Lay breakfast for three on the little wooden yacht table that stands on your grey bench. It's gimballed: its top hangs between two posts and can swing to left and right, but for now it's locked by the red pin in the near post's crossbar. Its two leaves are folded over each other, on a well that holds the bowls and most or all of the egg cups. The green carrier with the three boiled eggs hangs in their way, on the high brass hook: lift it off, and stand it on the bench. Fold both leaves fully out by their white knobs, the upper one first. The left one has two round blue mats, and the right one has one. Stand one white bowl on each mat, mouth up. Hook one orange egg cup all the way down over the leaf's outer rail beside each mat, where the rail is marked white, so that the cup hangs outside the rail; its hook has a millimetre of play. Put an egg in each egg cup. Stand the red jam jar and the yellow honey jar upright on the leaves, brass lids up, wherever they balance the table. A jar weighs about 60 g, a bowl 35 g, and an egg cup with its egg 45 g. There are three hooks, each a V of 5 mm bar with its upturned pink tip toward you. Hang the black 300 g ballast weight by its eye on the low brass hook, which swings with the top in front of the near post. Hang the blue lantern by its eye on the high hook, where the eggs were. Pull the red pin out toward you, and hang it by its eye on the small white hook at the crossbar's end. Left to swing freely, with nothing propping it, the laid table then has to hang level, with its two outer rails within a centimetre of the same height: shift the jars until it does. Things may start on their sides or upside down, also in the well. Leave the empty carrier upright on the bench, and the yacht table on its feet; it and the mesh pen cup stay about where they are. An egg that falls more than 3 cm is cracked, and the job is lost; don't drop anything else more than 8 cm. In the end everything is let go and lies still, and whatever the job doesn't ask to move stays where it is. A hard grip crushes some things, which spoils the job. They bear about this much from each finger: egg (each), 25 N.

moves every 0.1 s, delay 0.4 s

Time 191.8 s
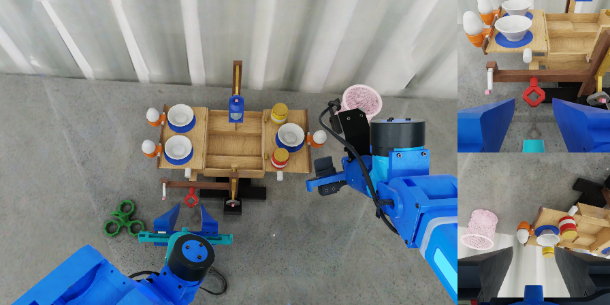C565 R550652316485582556403499475054 L483681306502550587600500497044

L502500501
L502500501
L502500501500501499460
L502499501500501499460
L502499501500500499471
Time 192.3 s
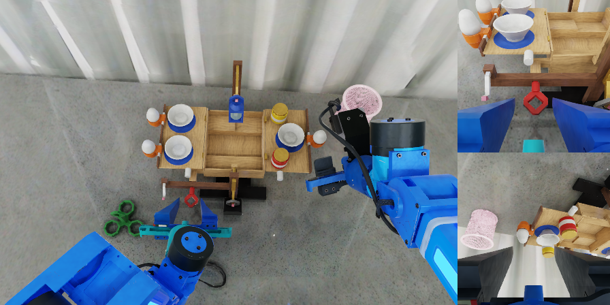C565 R550651316485582556403499475054 L483683310502550587600500498044

L501500501500500500474
L501500500500500500474
L501500500500500500474
hold
hold
